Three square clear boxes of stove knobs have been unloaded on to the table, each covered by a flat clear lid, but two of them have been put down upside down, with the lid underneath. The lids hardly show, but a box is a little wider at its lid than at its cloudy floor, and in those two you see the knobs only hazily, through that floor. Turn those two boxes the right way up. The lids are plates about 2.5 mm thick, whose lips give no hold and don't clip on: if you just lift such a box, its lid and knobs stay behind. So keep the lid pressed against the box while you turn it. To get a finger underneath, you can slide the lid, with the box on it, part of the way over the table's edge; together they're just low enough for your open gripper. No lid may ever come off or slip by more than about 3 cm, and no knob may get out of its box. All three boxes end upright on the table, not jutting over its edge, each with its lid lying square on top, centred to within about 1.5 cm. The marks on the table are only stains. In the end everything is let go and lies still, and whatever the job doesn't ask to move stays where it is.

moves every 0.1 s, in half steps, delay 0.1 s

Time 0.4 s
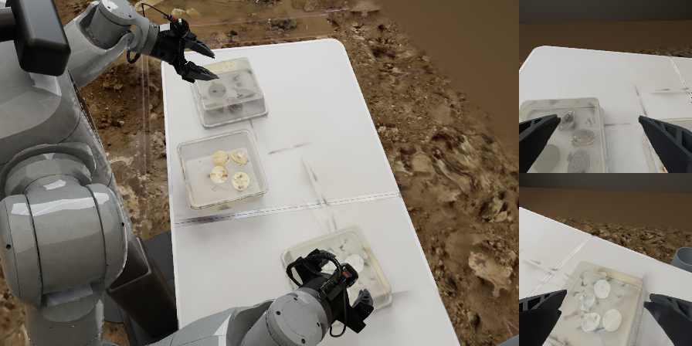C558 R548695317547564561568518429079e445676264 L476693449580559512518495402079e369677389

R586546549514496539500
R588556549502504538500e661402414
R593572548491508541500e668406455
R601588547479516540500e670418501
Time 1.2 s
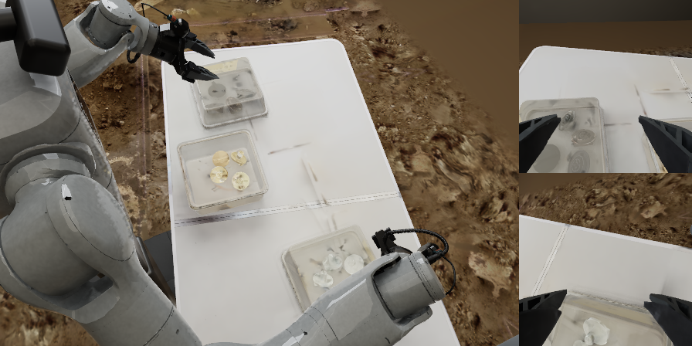C558 R579721336525586545544531416079e495658268 L476693449580559512518495402079e369677389

R546572544458512509500
R523568535461510508500
R509560527465508507500
R499548518475504508500
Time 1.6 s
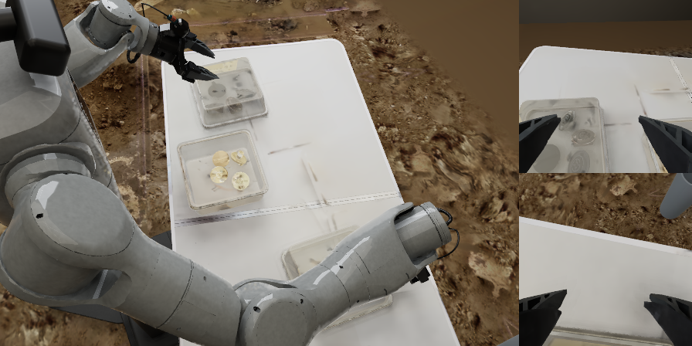C558 R585736342522596517536508407079e507654289 L476693449580559512518495402079e369677389

R499536512482502505500
R501520504489502503500
R498512506494502500500
R501506502e508486508
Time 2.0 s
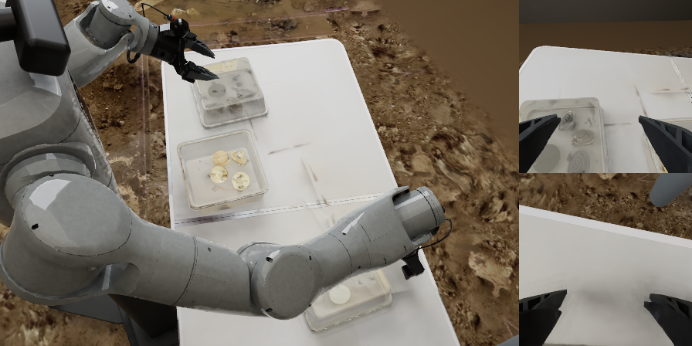C558 R585741344520598508534500406079e509653300 L476693449580559512518495402079e369677389

Re508488502
R507498491
R504498495
hold
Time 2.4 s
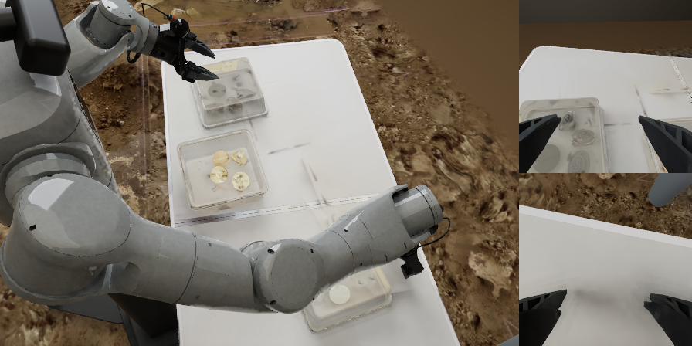C558 R584741344520598508534500406079e509651301 L476693449580559512518495402079e369677389

hold
hold
hold
R490502497498500506500
R481502493495500509500
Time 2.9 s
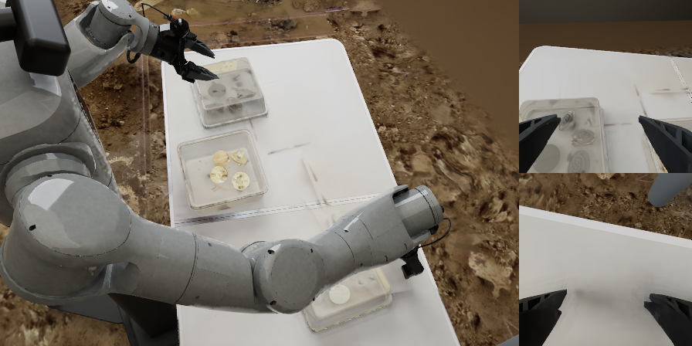C558 R584742343519598507534500406079e510651301 L476693449580559512518495402079e369677389

R471504492495500511500
R465504492496500513500
R473504484495498511500
R484502483494498507500
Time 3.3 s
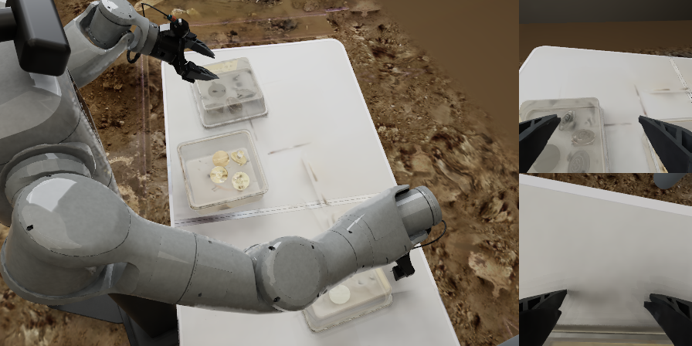C558 R577743342510599505534501406079e511650300 L476693449580559512518495402079e369677389

R492502492
R499504498
R500506500
R499506502e506486508
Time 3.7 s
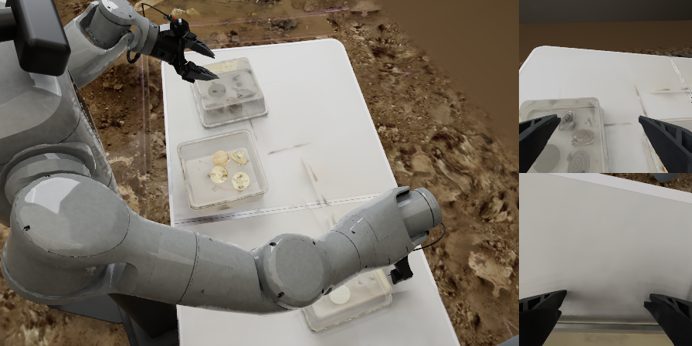C558 R576743341508600503534500406079e512648300 L476693449580559512518495402079e369677389

R499506502e508484508
R501508498
R498508499
R496508499
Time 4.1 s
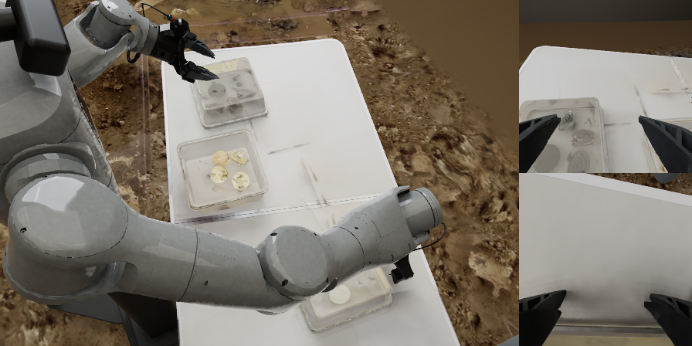C558 R577743341508600503534500406080e512646301 L476693449580559512518495402079e369677389

R496508499
R496508499
R494508498
R494508498
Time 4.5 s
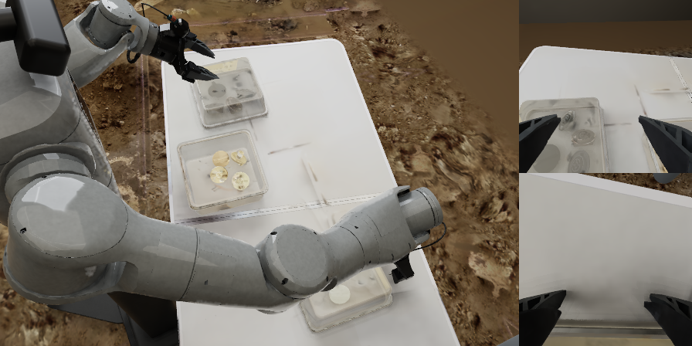C558 R577743341509600503534500406080e512646301 L476693449580559512518495402079e369677389

R494508498
R494508498
R494508498
R490504497
R487500496499500504500
R479500494498500508500
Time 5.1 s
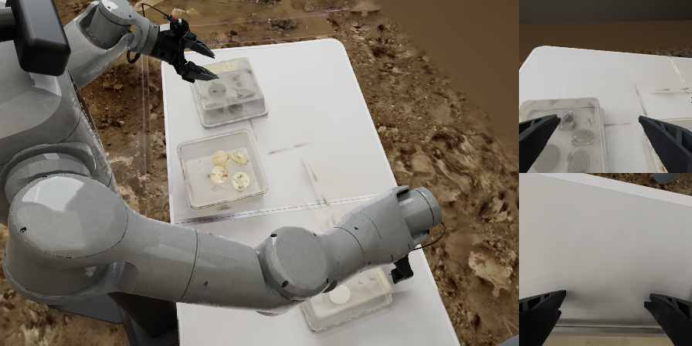C558 R576743341508600503534500406080e512646299 L476693449580559512518495402079e369677389

R475500493498500508500
R466502489498500508500
R459502484498500506500e503490457
R451502482498500506500e503486451
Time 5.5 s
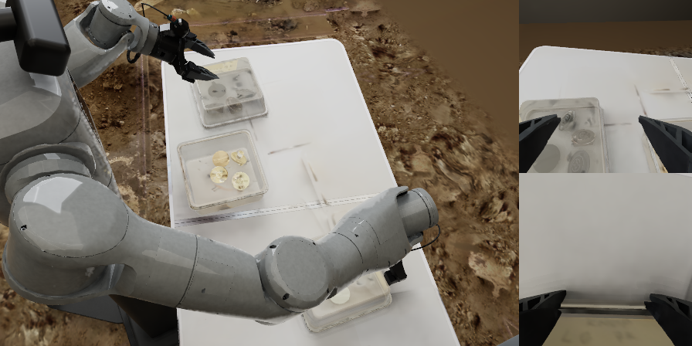C558 R570743339503600502533501406080e512646295 L476693449580559512518495402079e369677389

R449502475496498507500
R448502479
R448502479
R447502481
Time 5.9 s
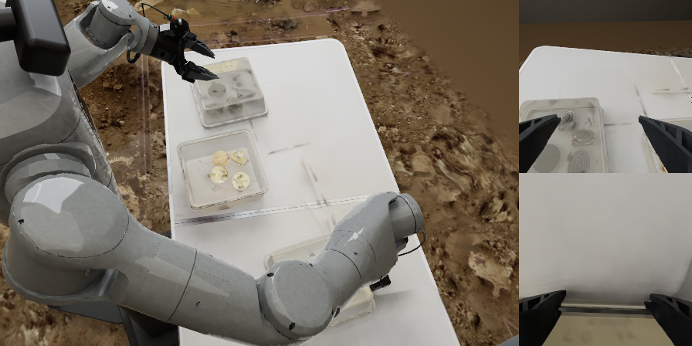C558 R560743335500600500534500406080e512644285 L476693449580559512518495402079e369677389

R447502481
R445502481e494484455
R445502481e493482457
R446502479
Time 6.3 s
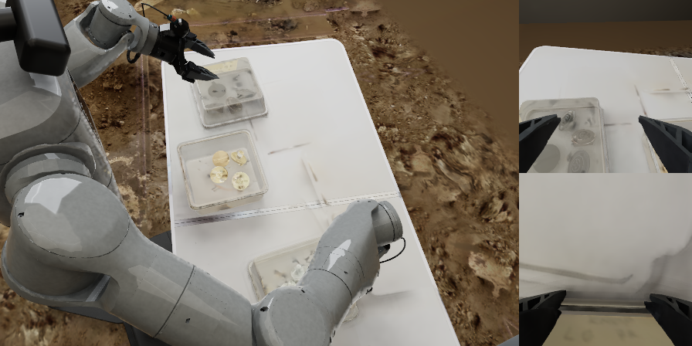C558 R550743331500600501534501406080e510643275 L476693449580559512518495402079e369677389

R446502479
R444502478
R444502478
R451502482
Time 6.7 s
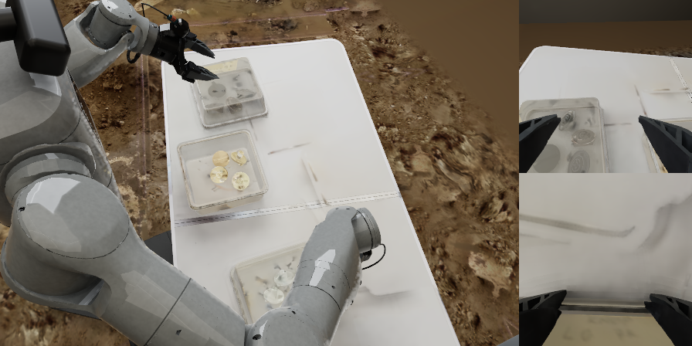C558 R540743328500600501534500406080e508641268 L476693449580559512518495402079e369677389

R459502484
R472502490
R481502493
R494502498
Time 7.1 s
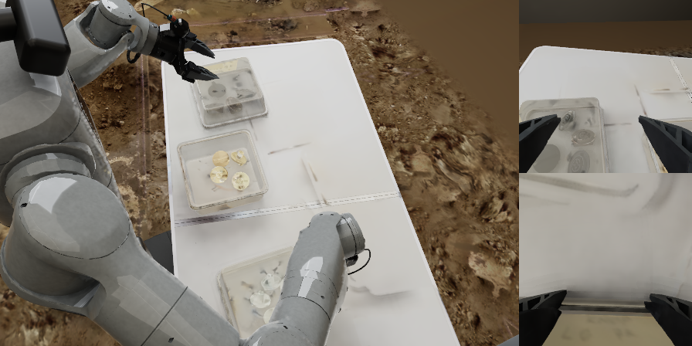C558 R534743326500600501534501406080e506640264 L476693449580559512518495402079e369677389

R502502501
R502504501
hold
hold
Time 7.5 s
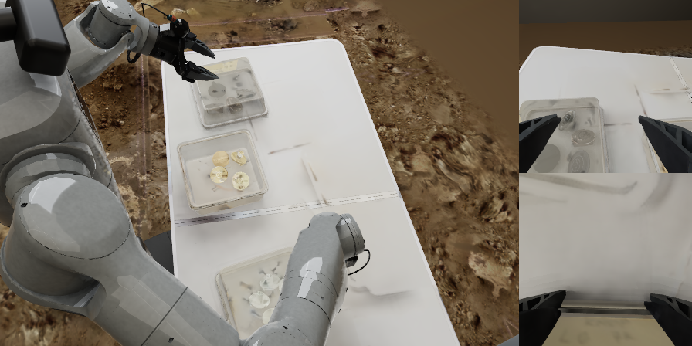C558 R535743325500600500534500406080e506640264 L476693449580559512518495402079e369677389

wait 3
R496500501501500496500
R494500498502502492500
R483500493
R474502489499500502500
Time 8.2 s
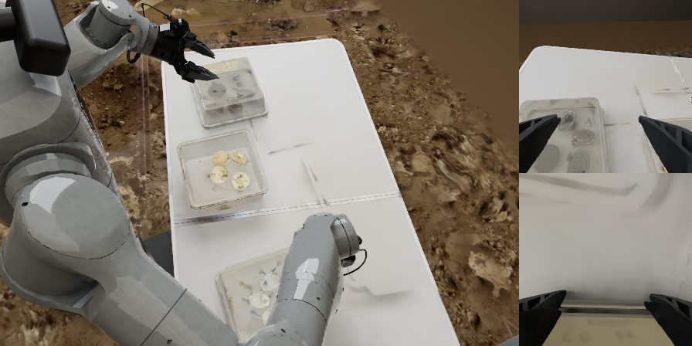C558 R534743325504600501533500406080e505640262 L476693449580559512518495402079e369677389

R464502486498500506500
R459502484498500506500
R453502483
R447502481
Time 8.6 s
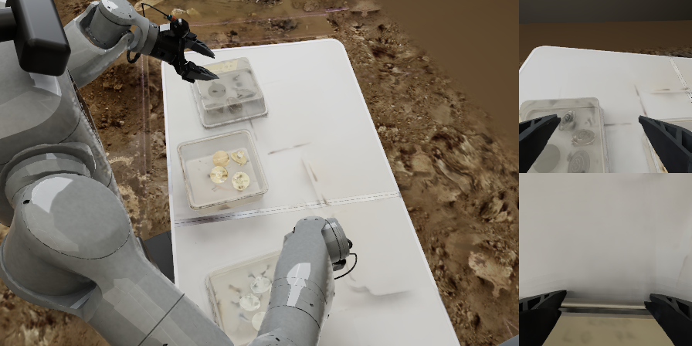C558 R526743323501600501533501406080e503639259 L476693449580559512518495402079e369677389

R446502479
R446502479
R446502479
R446502479
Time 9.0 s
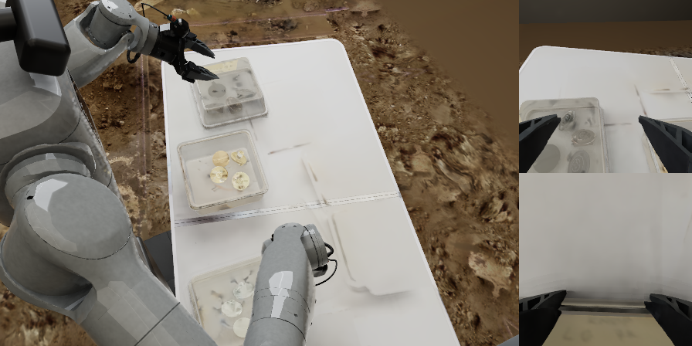C558 R516743320501600501533501406080e500637254 L476693449580559512518495402079e369677389

R446502479
R446500479
R444500478e477502477
R444502478e477502477
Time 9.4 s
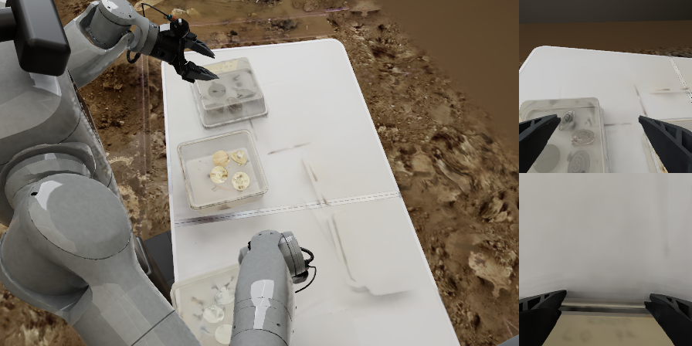C558 R506743316501600501534500406080e497636250 L476693449580559512518495402079e369677389

R443502480
R446500479
R453500481
R459502484
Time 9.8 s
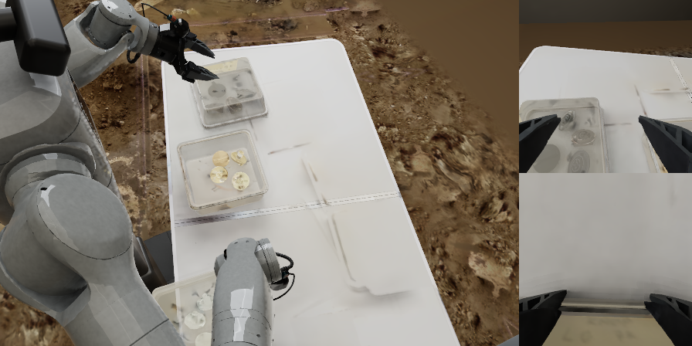C558 R497743312501600501533500406080e494635247 L476693449580559512518495402079e369677389

R472502490
R480502490
R507482483507508498500
R526462474514514495500
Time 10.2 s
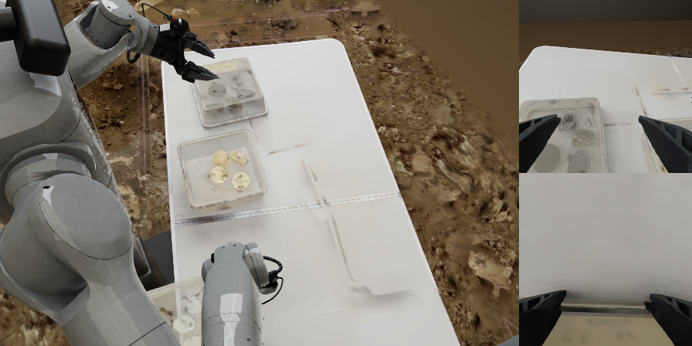C558 R493742311500600503532503405080e490630243 L476693449580559512518495402079e369677389

R544434452524524488500
R551414442533532484500
R530412427534538482500
R507418429534538482500
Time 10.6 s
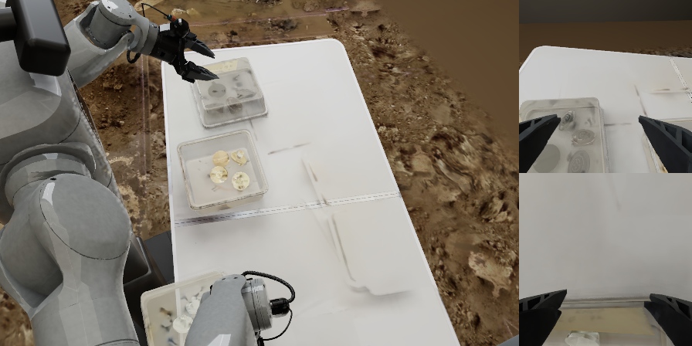C558 R502727302513596525513523404080e477610234 L476693449580559512518495402079e369677389

R460432435535536487500
R438442439533536486500e438382514
R407456445534536489500e467412522
R388468448534534491500
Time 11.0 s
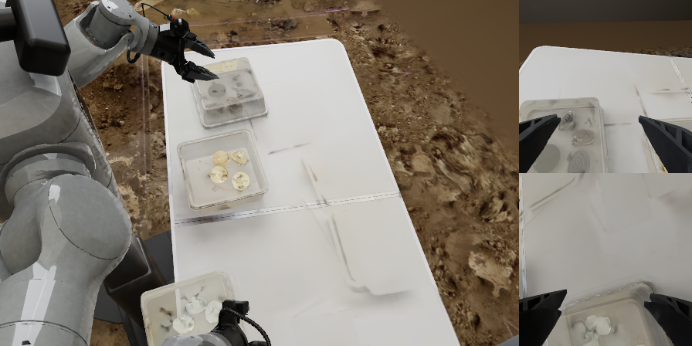C558 R493714293534583545495550413080e464591232 L476693449580559512518495402079e369677389

R372482454534536491500
R369490462534536491500
R364504473535534493500
R372510481536534491500
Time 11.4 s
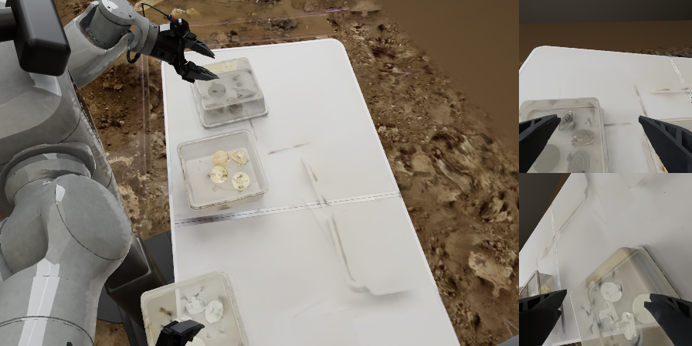C558 R470710285555565553480571433080e462594231 L476693449580559512518495402079e369677389

R381526496537532487500
R384536501543534481500e273600481
R389564513553544475500e205622508
R387594541565552474500e187668553
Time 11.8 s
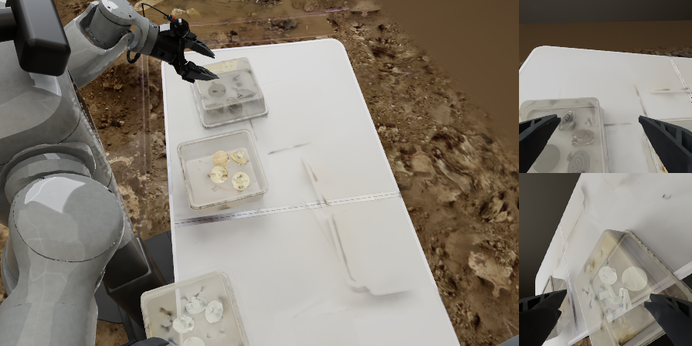C558 R457712279566554552477581446080e447612230 L476693449580559512518495402079e369677389

R406614572567552477500e224698590
R431622587564548480500e284706621
R466600578546536484500e366666617
R497566543524522488500
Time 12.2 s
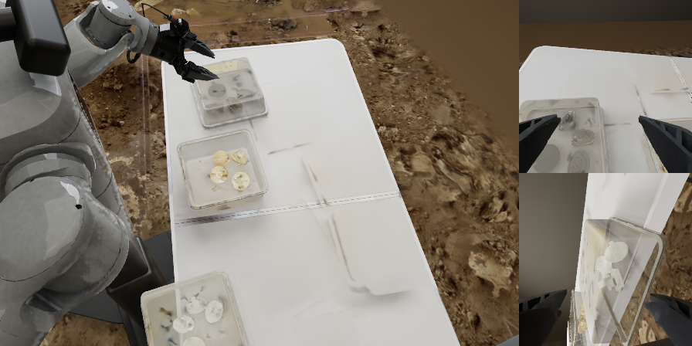C558 R443730289585527545477596485080e411634240 L476693449580559512518495402079e369677389

R502532509510510494500
R500520506505506497500
R501508502e485508519
R502504501e486502513
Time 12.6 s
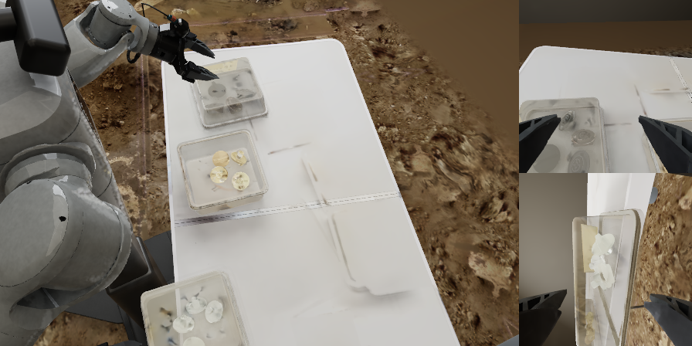C558 R443735291587522543480598491080e406645249 L476693449580559512518495402079e369677389

R502502494
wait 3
R509500505501500498500
R520500512501500496500
R538500521505500491500
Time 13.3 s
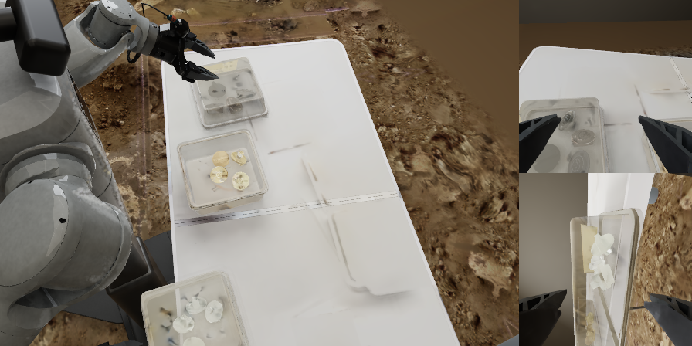C558 R444735291588522542480598491080e404646251 L476693449580559512518495402079e369677389

R547500523506500487500
R553500525506500487500e491524526
R551502525506500487500e488524530
R546502513503504490500
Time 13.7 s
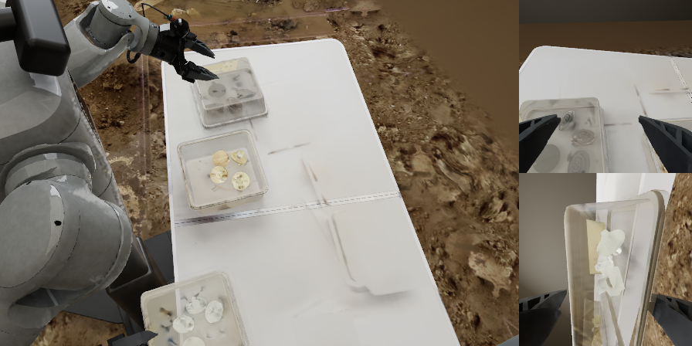C558 R453735296589513544488599495080e405650253 L476693449580559512518495402079e369677389

R536500512502502492500
R522500510
R516500509503500497500
R509500505e493504511
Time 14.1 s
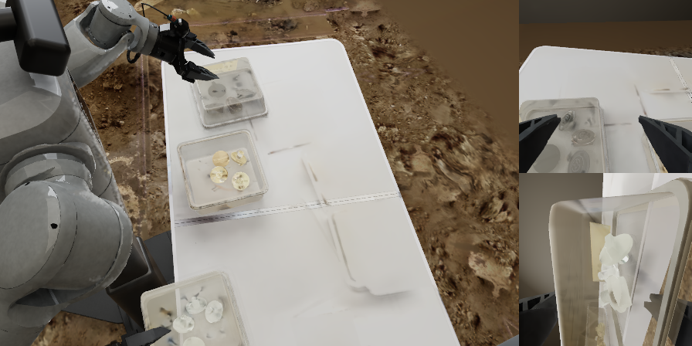C558 R458735298590509543491600496080e404652255 L476693449580559512518495402079e369677389

R503498503e491500510
R501500496
hold
hold
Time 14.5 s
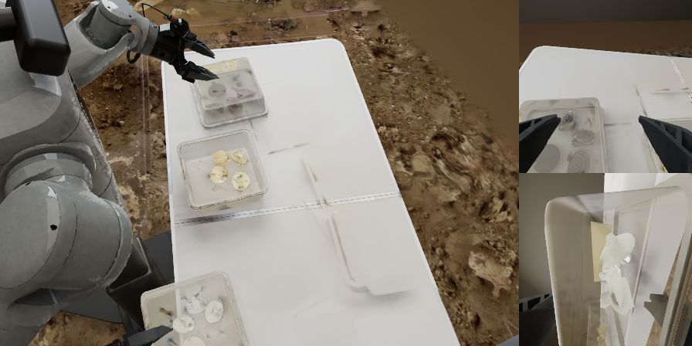C558 R458735298590509543492600497080e404652256 L476693449580559512518495402079e369677389

hold
R502496501500500500460
R502492501500500500460
R500486500498500499460
R499484498498500501460
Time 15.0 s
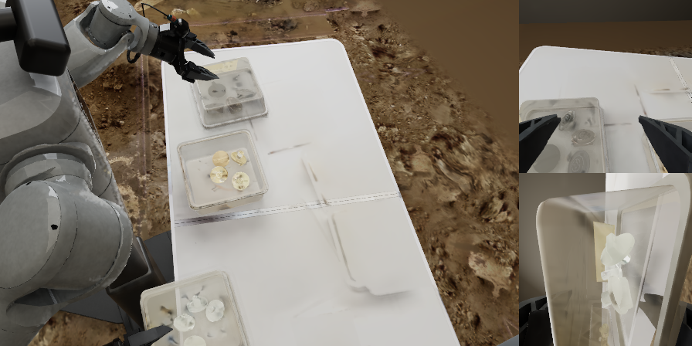C558 R459733298590508543493600497068e403651256 L476693449580559512518495402079e369677389

R499478498498500501460
R497474497498498499460e480470499
R513458506497498497460e476462497
R530448510491500495490
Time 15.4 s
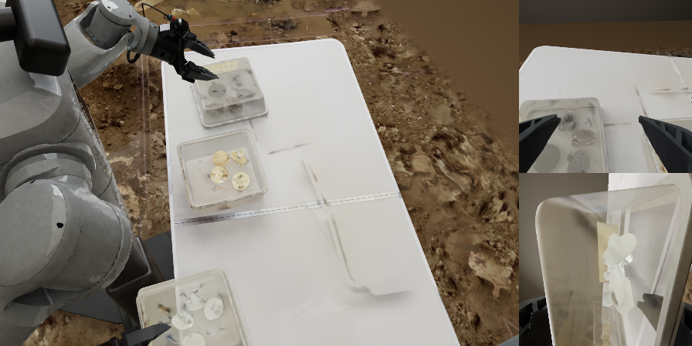C558 R459729298589510544492600495067e401645254 L476693449580559512518495402079e369677389

R547438523478498488490
R557436528469496483490
R571434536457494476490
R578436540445490473490
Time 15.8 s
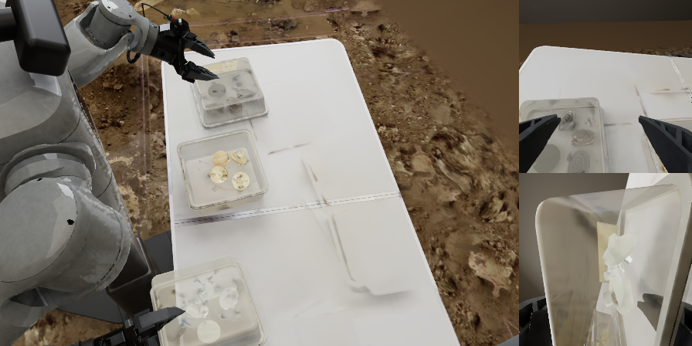C558 R470718304589511544503596471067e399638251 L476693449580559512518495402079e369677389

R585438544438488468490e501478488
R587440547435488465490e496488499
R588450541433490463490
R584456542433488463490
